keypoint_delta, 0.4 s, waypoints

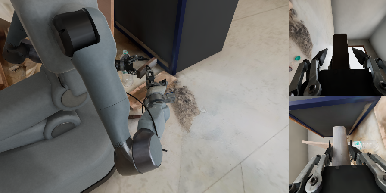R 9 690 823, -19 -2 98, -3 100 1, 49. L 12 688 858, 100 3 5, 3 -100 0, 80. Camera 993, 0 74 67, 100 0 0

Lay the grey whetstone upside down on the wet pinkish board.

R500500501498543500500456499 L514500500499542501501459502
